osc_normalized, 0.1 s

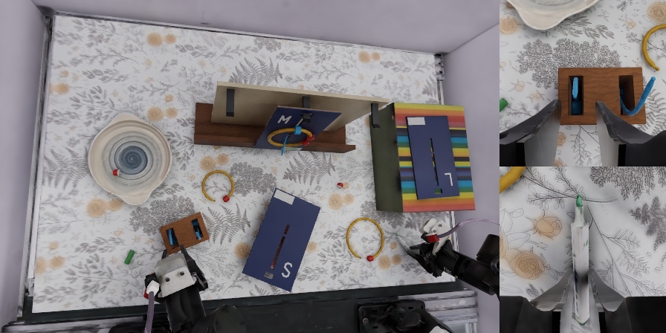R 174 -375 20, 32 28 -91, 66 -75 0, 11. L 213 261 126, 82 29 -49, 34 -94 2, 29. Camera 315 218 702, 12 -19 -97, -1 -98 19

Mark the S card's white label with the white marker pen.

[0.000, 0.000, 0.000, 0.000, 0.000, 0.000, 1.00, 0.000, -0.002, 0.002, 0.000, 0.000, 0.000, 0.36]
